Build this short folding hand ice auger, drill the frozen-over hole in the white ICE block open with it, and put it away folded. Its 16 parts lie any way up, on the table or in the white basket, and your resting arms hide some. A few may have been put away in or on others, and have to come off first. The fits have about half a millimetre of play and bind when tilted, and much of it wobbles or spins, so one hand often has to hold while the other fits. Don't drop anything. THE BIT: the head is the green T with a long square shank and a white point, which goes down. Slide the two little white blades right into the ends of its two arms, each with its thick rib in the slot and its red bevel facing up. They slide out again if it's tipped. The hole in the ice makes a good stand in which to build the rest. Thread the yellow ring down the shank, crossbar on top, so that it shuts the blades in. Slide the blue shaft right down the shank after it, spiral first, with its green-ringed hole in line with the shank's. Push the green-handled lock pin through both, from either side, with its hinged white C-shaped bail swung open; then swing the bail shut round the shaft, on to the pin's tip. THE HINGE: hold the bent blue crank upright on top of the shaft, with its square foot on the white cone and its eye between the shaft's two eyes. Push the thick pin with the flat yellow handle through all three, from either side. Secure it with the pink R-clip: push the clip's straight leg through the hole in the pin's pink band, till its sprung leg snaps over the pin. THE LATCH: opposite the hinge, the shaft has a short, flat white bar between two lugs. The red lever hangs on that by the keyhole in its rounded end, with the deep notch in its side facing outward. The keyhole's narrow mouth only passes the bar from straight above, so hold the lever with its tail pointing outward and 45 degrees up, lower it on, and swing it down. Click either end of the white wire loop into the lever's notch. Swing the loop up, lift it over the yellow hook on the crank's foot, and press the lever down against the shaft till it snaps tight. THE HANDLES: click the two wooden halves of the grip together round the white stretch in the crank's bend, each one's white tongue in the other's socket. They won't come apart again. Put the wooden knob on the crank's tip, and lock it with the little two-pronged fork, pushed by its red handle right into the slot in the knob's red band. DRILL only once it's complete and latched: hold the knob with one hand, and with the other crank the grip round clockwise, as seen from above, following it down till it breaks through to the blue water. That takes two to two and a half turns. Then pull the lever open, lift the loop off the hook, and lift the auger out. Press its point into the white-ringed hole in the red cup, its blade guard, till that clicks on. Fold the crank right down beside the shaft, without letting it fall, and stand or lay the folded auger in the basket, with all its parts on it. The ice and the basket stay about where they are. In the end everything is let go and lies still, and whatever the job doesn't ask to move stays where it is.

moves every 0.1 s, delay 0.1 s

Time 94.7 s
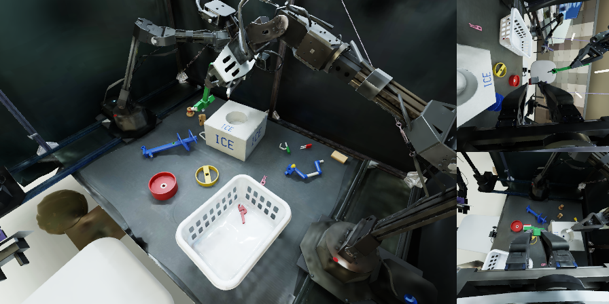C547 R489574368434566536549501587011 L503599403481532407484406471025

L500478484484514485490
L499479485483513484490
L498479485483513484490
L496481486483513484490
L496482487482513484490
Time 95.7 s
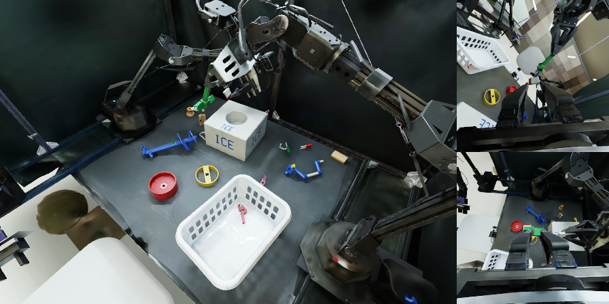C547 R489573368434566536549501587011 L502594391455503411450416522025

L491490488493504494490
L491490491494502496490
L492490492496501496490
L491489492496501496490
L490486491497501495490
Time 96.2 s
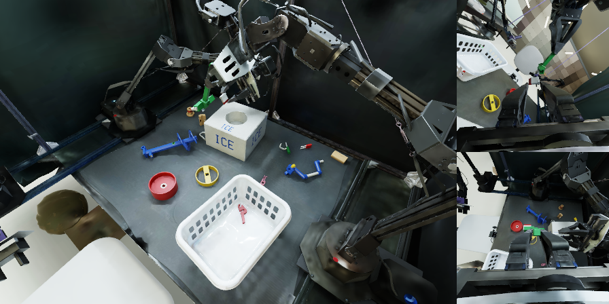C547 R489573368434566536549501587011 L500595387451500413449419529025

L489484491497501495490
L489481492497501494490
L491481494497501494490
L493482497497500494490
L493482499497500494490
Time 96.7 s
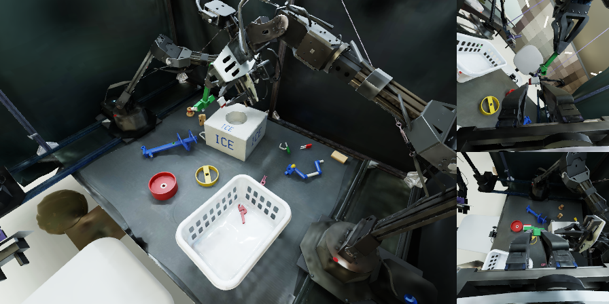C547 R489573368434566536549501587011 L499596384451499413450419529025

L493482500497500495490
L494481500497500495490
L494481500497500494490
L496485500497500496490
L497491500
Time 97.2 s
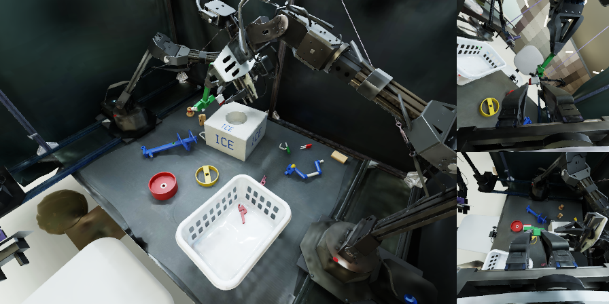C547 R489573368434566536549501587011 L497593384451500413447421530025

L499496499
L500498499
hold
hold
L497500498499501498490
L495499496498501497490
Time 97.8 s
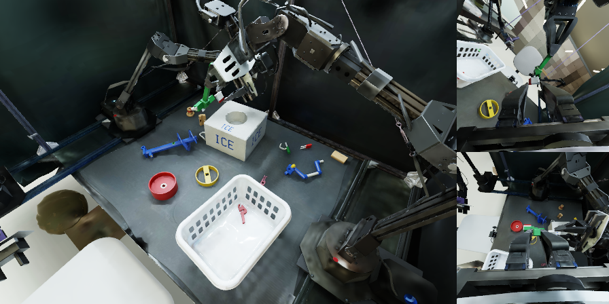C547 R489573368434566536549501587011 L497592384451499413446422531025

L494500494498501497490
L494500495499500497490
L496501497
L499502499
L501502500
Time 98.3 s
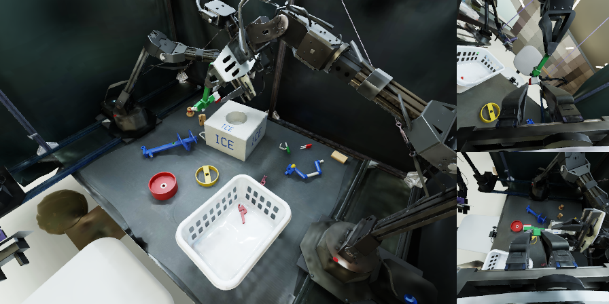C547 R489573368434566536549501587011 L495591382450499413442426534025

L501503500
L501503501
L501503501
L501502501
L501502501
L501502501
L501502501
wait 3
L501501500
L501502499
L501502500
hold
L501501499
L500501499
L500501498
L500501498
L499501497
L498501497
L497500496
L497499496
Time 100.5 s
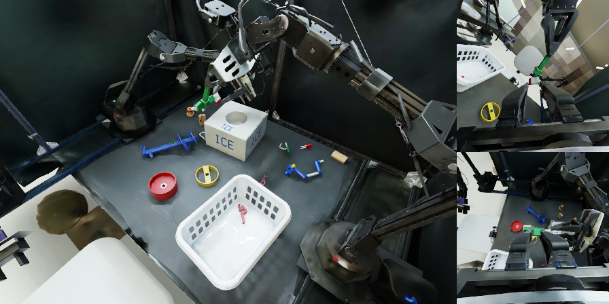C547 R489573368434566536549501587011 L495592382451499413443425533025

L497498497
L497498497
L498498497
L498498497
L498498497
L498498498
L498497498
L498497499
L498498499
L499498499
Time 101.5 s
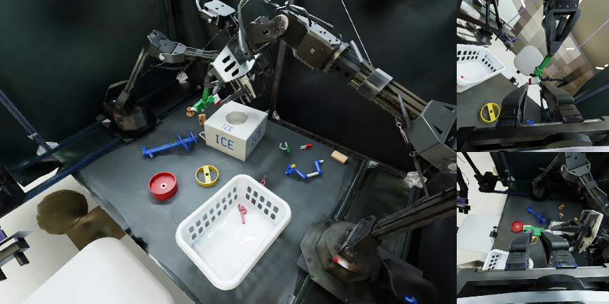C547 R489573368434566536549502587011 L495592381451499413443425533025

R501500502
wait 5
L500500502
L500501504
L500501503
L501501502
L502500501
L502500501
L502499501
L502499501
R498500498 L501500502
R497500497 L502500506
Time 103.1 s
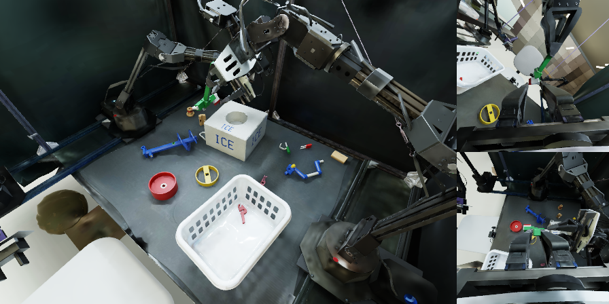C547 R490573369434566537549501587011 L494591380450499413442426534025

R497500496 L502501507
R498500497 L501501507
R498500498 L501503507
R498500497 L502504507
R498500497 L503504506
